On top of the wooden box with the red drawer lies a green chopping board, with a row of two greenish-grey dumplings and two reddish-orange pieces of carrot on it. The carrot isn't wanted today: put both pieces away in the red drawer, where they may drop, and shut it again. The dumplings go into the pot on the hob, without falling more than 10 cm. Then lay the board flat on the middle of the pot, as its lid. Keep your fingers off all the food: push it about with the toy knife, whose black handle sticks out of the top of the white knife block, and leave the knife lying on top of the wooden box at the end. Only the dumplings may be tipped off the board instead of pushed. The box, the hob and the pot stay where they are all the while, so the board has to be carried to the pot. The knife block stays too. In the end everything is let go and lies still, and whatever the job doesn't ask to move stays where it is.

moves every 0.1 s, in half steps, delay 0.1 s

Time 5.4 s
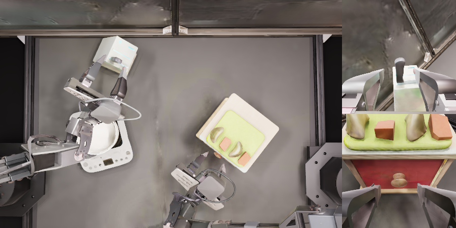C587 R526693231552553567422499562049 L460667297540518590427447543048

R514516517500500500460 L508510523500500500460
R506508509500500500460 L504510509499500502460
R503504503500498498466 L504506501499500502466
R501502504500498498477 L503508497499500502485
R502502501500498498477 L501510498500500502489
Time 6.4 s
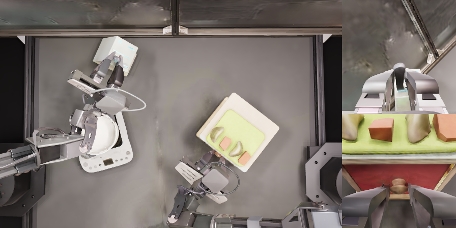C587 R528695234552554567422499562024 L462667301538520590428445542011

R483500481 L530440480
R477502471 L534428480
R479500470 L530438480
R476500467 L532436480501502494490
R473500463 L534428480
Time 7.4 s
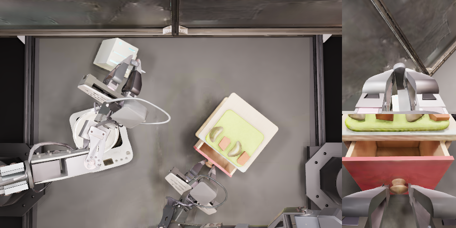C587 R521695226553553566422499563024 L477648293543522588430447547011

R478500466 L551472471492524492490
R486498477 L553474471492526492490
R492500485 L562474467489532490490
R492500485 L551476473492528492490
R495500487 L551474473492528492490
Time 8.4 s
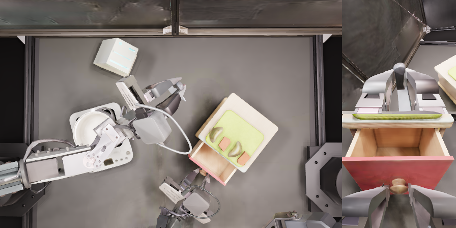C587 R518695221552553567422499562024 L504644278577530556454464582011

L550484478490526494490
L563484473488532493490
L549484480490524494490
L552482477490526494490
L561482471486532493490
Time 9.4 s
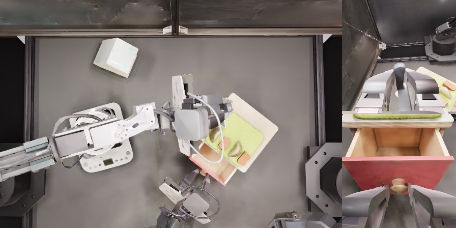C587 R518695221552553567422499562024 L530643263594531513492483598011

L561474471486532491490
L546478479488524493490
L548476476489526490490
L559472472487530489490
L546474477487524491490
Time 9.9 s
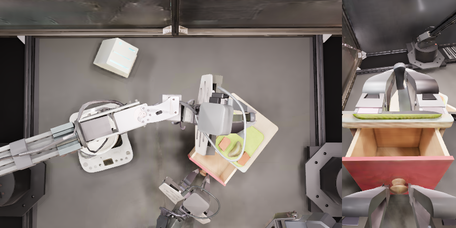C587 R518695221552553567422499562024 L542642256596528490512492599011

L548472476487526491490
L553470473487530489490
L540470480489524490490
L533480484492518492490
L529490483494516493490
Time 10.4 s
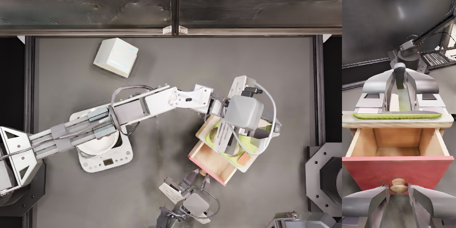C587 R518695221552553567422499562024 L553642249592522469532501595011

L525490484494514493490
L514490490497510495490
L505492495499504496490
L500490498499502496490
L500488500
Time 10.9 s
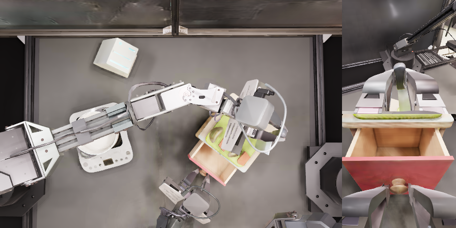C587 R518695221552553567422499562024 L557647245590522461539504592011

L500490498501502498490
L498490499
L498490500
L498486499
L498486500
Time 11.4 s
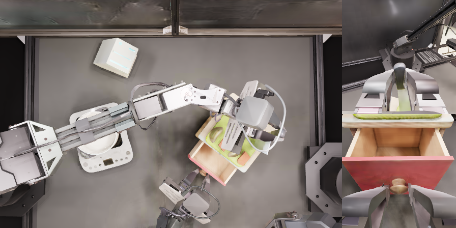C587 R518695221552553567422499562024 L557649245589522460540504592011

L498482499
L498482499
L498478499
L498476499
L496482501
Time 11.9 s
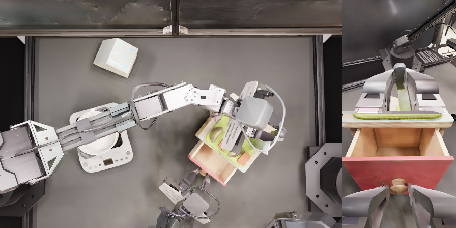C587 R518695221552553567422499562024 L557650245589522460540504592011

L496480501
L498480500
L498482499
L498488500
L498492500
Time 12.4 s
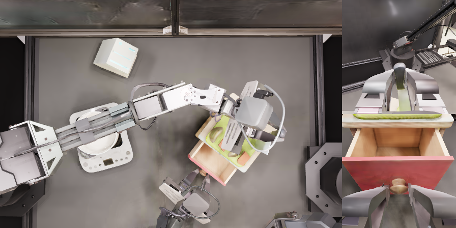C587 R518695221552553567422499562024 L557649245589521460540504592011

hold
hold
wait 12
L500504500
L500508500
L498510500
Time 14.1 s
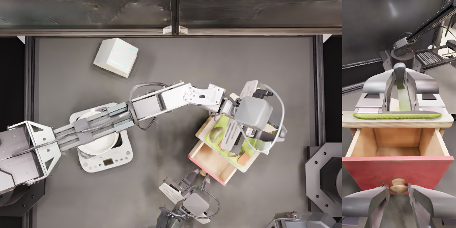C587 R518695221552553567422499562024 L557648245589521460540503592011

L498512499
L500512498
L498512499
L498512500
L500512498
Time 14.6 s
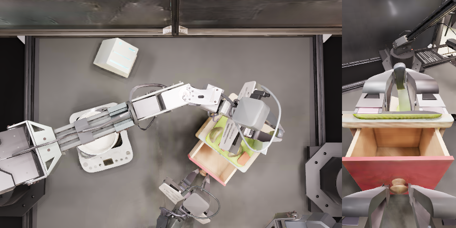C587 R518695221552553567422499562024 L557650245589521460540503592011

L500512498
L500514498
L500512500
L500500500
L500500500
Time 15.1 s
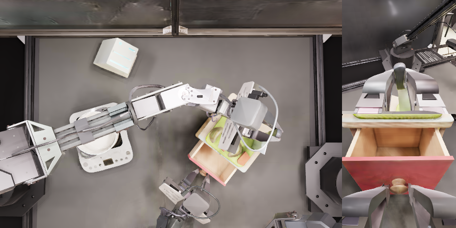C587 R518695221552553567422499562024 L556651245590520460540503592011

hold
hold
hold
L500496510490496500490
L499490515482494500490
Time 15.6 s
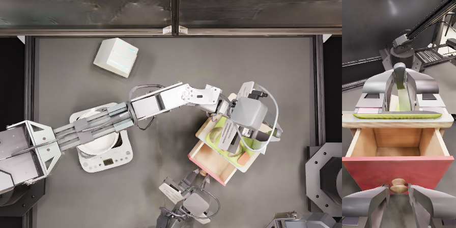C587 R518695221552553567422499562024 L556651245590520460540504592011

L492492502484504500490
L486498483492514500490
L482502467496520501490
L482504461498522500490
L480504458500522500490
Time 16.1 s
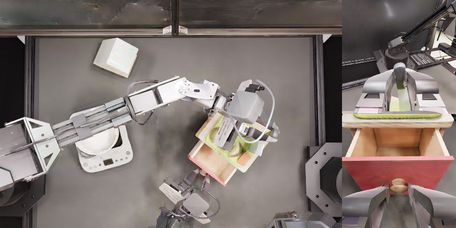C587 R518695221552553567422499562024 L553650243587517453545510588011

L480506458500522502490
L479504462500522502490
L478504458500522500490
L480484476494518491490
L481462496488514484490
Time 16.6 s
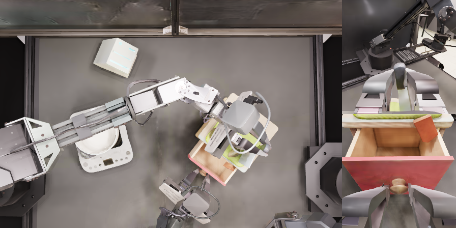C587 R518695221552553567422499562024 L549650235578518440559510580011

L482458529483504481490
L484460561485496481490
L488474554489494488490
L492488560492490494490
L492496562497488497490
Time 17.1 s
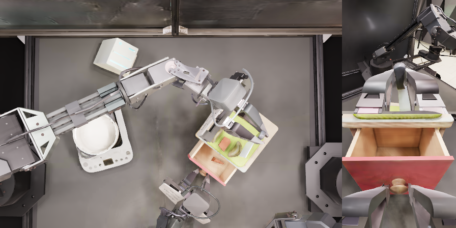C587 R518695221552553567422499562024 L545642243579504439560511579011

L492500570498486499490
L498514568503482503490
L501528566506480509490
L509538531510486516490
L514550497511492522490
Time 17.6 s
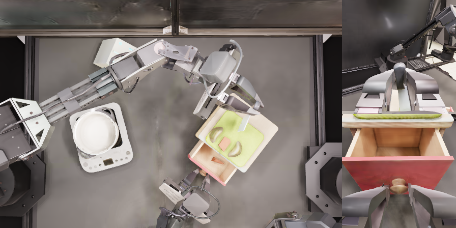C587 R518695221552553567422499562024 L544645258586508449550510586011

L507534470508504515490
L499516451503516505490
L489506445500522502490
L486502448498522500490
L484502450498522500490
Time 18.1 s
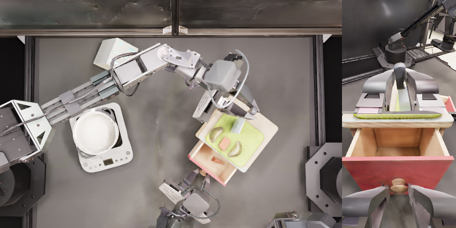C587 R518695221552553567422499562024 L543650254583517446553510584011

L485502444498522500490
L485502444500522500490
L483502446500522500490
L482498449500522498490
L483492453497522497490
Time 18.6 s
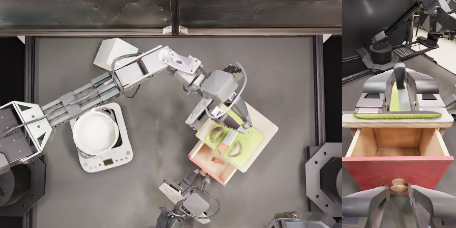C587 R518695221552553567422499562024 L539650246574517435564510576011

L485468481487514487490
L485440508478506476490
L511456537485488487490
L532480558494472499490
L548494565500464508490
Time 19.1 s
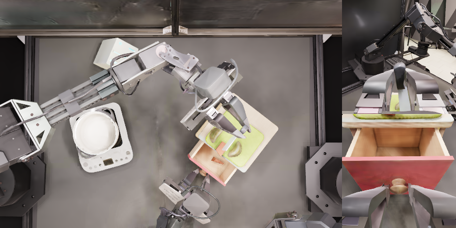C587 R518695221552553567422499562024 L537643246573506432568511573011

L555498559503462512490
L555504559503462514490
L557508556505464513490
L557514548505466513490
L554522538503470512490
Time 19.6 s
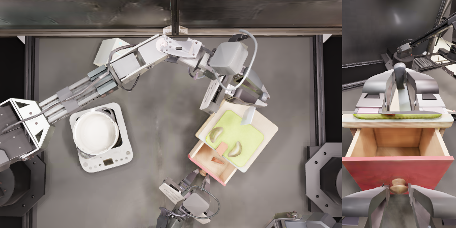C587 R518695221552553567422499562024 L547641263589515457542514590011

L540524519502482508490
L528534506501490506490
L522542499501494504490
L521542495
L516542490
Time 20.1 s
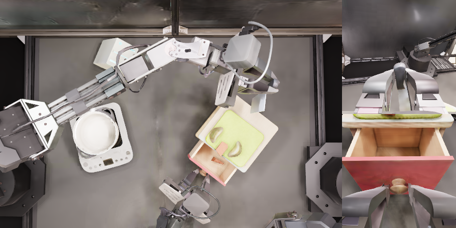C587 R518695221552553567422499562024 L553645270593519470528514595011

L513540485
L510538483
L510542483
L510544483
L510544481
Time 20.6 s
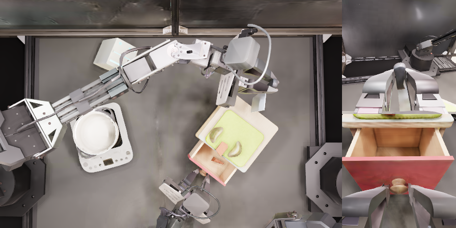C587 R518695221552553567422499562024 L554648271594519470528513595011

L508542484
L508534484
L508528484
L508528484
L508526482
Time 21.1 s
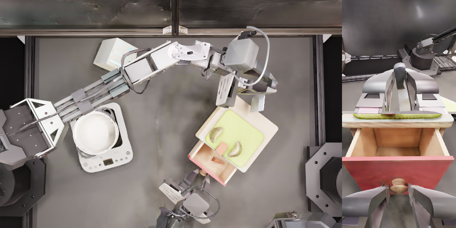C587 R518695221552553567422499562024 L554650271594519470528513595011

L508526484
L507522486
L504510489
L501504496
hold
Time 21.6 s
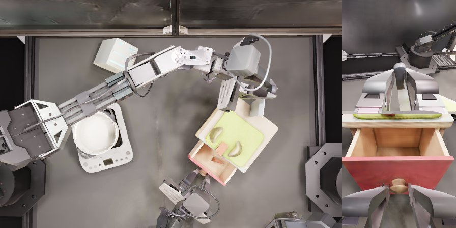C587 R518695221552553567422499562024 L555653268593520469529514595011

hold
L499502504
L499504502
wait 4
L496476499
L493454496500502500490
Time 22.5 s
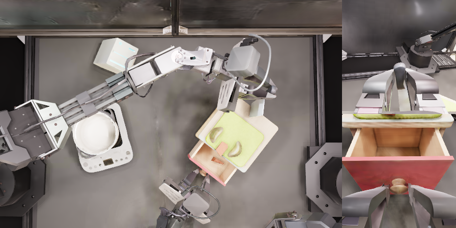C587 R518695221552553567422499562024 L555654268593520469529514595011

L475454473502508500490
L463452457507512496490
L468454460507510494490
L471468457503510495490
L473478457503510495490
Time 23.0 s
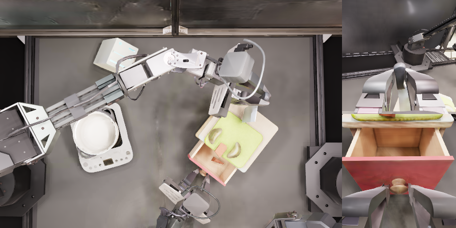C587 R518695221552553567422499562024 L550651263591522465533513593011

L474478459503510495490
L478476466503508495490
L485478473501506498490
L489480478
L491484478
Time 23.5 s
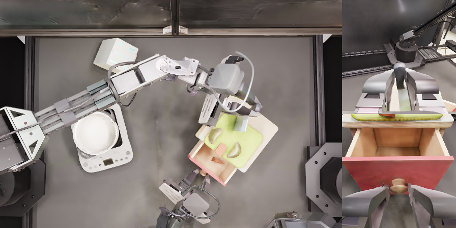C587 R518695221552553567422499562024 L546652258589521460538512592011

L491486478
L491486478
L491488478
L493490479
L496490482
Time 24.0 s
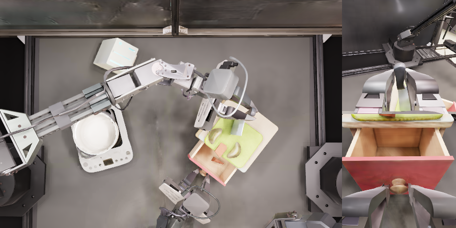C587 R518695221552553567422499562024 L543652256589521460538512592011

L499488486
L499490486
L499490486
L499490488
L501490496
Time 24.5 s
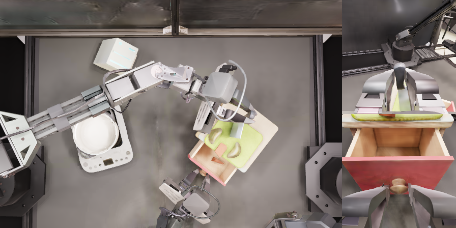C587 R518695221552553567422499562024 L543652254589521459539512591011

L500492500
L499494506
L499492506
L499496506
L499496506
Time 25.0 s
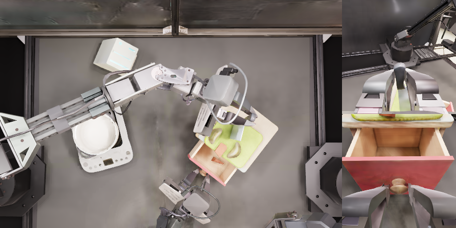C587 R518695221552553567422499562024 L543652253589521459539511591011

L500496502
L501496504
hold
L499498504
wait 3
L495500489500508500490
L488498476501516498490
L484498467501520498490
L484502467500520500490
L481506465500520502490
L481506465500520502490
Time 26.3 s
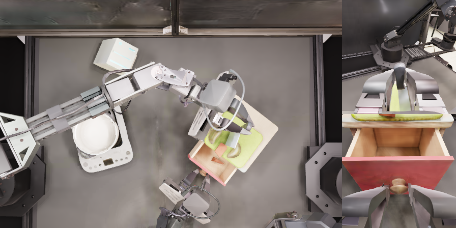C587 R518695221552553567422499562024 L540651247584520449550511586011

L482496469500518498490
L481490474497518495490
L481466496488512482490
L480442519481508474490
L506460550486492485490
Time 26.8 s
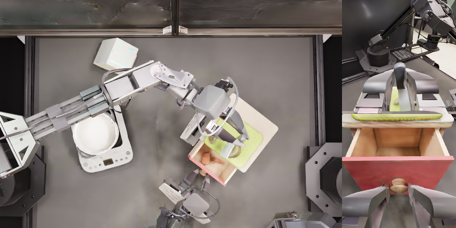C587 R518695221552553567422499562024 L536646241577512438561510578011

L534486564494480501490
L544504553500478508490
L551524552501478514490
L556528554502478516490
L550528548501480514490
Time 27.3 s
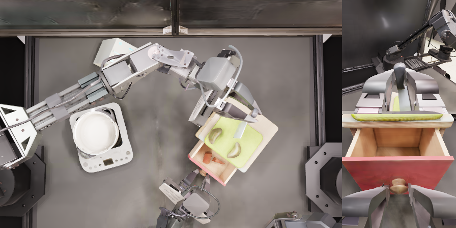C587 R518695221552553567422499562024 L542639255586510449550511586011

L553530549501478512490
L551532550501478512490
L547532540501482512490
L536540520502490510490
L527550508502494508490
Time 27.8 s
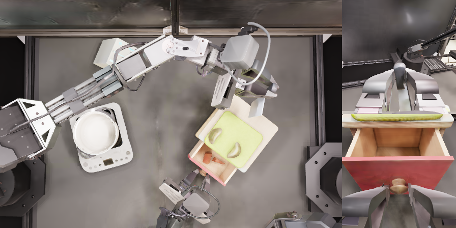C587 R518695221552553567422499562024 L552641268592517464534514593011

L520554499499496506490
L517550492
L513544485
L509542487
L509548486
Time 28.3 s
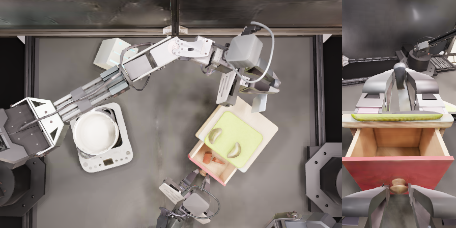C587 R518695221552553567422499562024 L554646270593519467531513594011

L506552484
L506550484
L507548486
L507542486499502504490
L506538484499502504490
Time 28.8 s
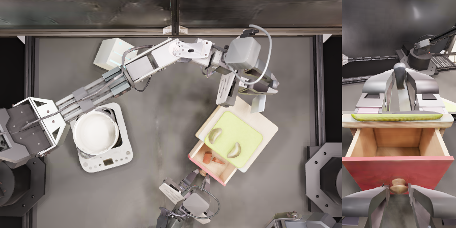C587 R518695221552553567422499562024 L554649270593518467531513594011

L505536486497502505490
L505534486497502505490
L505534486497502507490
L505528486
L504518491
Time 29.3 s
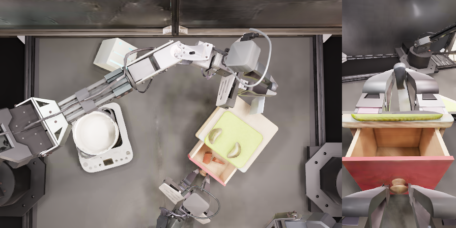C587 R518695221552553567422499562024 L555652269592519467531513594011

L501508498
hold
hold
hold
L499498504
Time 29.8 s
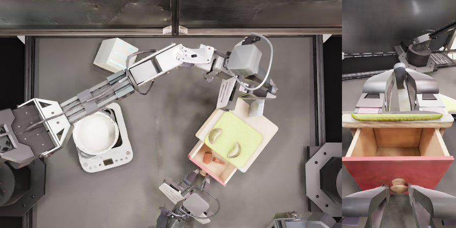C587 R518695221552553567422499562024 L555654268592520466532514594011

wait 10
R512500516
R524498533
R535500545
R540500554
R540498556
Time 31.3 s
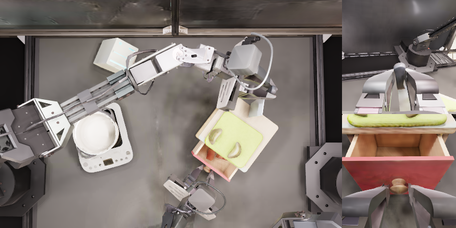C587 R521695224550554568420499560024 L555654268592521466531514594011

R540500554
R532500546
R525498537
R518500524
R510500518
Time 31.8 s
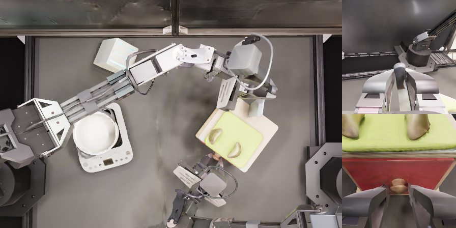C587 R527695232550554567420499560024 L555654268592521466531514594011

R508498515501504498519
R507498511502504500519
R507498513502504500516
R507500513
R507500511
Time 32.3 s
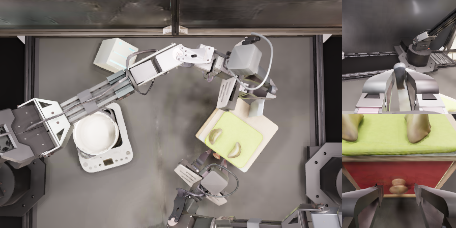C587 R528695233551554567421499561041 L555654268592521466531514594011

R504500507
hold
R485492479501498494500
R469486456499494488500
R459486440500490482500
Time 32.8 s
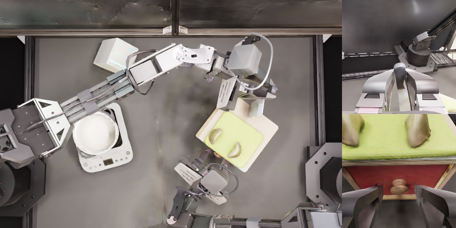C587 R527693233553552567422500562042 L555654268592521466531514594011

R458490426497484480500
R473492437498482476500 L498498490500506498490
R486492452497478470500 L493500481502512500490
R496490468498476466500 L490500476502514500490
R502492475499476463500 L490500474502514500490
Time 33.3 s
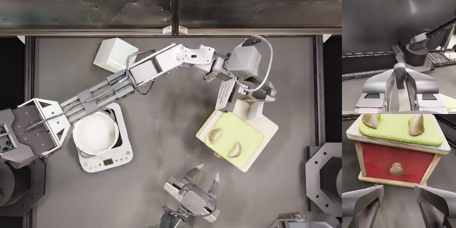C587 R522690223555543572417516553042 L554654266590520462535515592011

R505492476499476463500 L490498474501516498490
R507494476497474464500 L488498474501516498490
R507492476497474464500 L487500472502516500490
R509494475499472461500 L488500474502514500490
R511494477501472461500 L492498485502510500490
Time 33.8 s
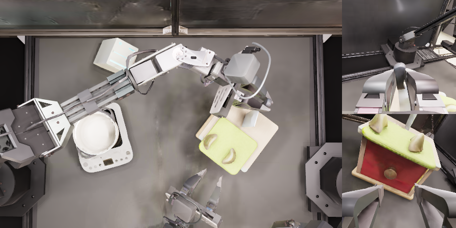C587 R524686221552530580417541538042 L552654260586520453545515588011

R511494477501474461500 L496500491
R511496479501474461500 L490478511497504488490
R511494479501474461500 L485458522491504478490
R511496479501474461500 L480446536491502481490
R513494476500472459500 L478448544494500491490
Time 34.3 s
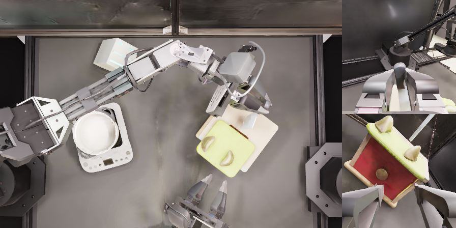C587 R526682219544516588428565524042 L550650259584513448550514585011

R513494478500472459496 L481442542
R511494479499472461500 L482440535
R509492479497474464500 L489464521
R509488479497474464500 L495482512
R507486478498474466500 L499492502
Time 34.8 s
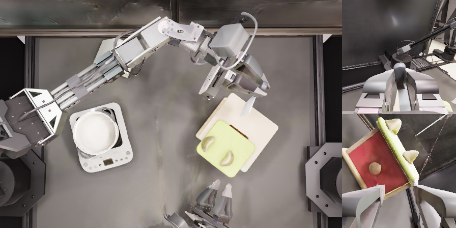C587 R529681217531505595449585512038 L546640267585510448550515585011

R509486477498472466500 L500494502
R509486477498472466500
R509488477497472464500
R509488479497474464500
R509488479497474464500
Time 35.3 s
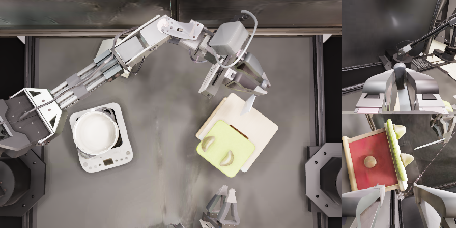C587 R530677214515500599475597504038 L546640267585510448550514585011

R507490486498474467500
R507492494497478472500
R505496503498484482500
R502498508500490490500
R500500508501494494500
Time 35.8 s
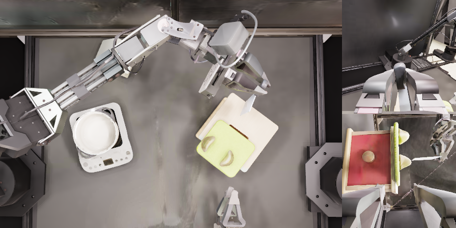C587 R531675214501500600496600500038 L546640267585510448550514585011

R500500508499494496500
R501500512
R500500510
R499502506
hold
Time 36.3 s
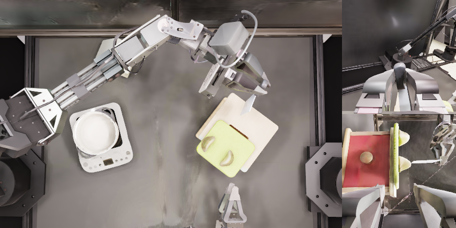C587 R531675217498500600499600500038 L546640267585510448550514585011

hold
hold
R495502514 L495498497492490510490
R493502530500500498500 L491498498484480520490
R492500543 L488490493481474523490
R491500547500504498500 L488478482481472523490
